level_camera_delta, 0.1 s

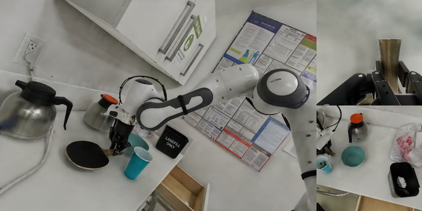R 6 379 721, 12 98 18, 76 3 -65, 29. Camera 425, 9 14 99, 85 -53 0

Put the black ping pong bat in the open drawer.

R503472495498500498471
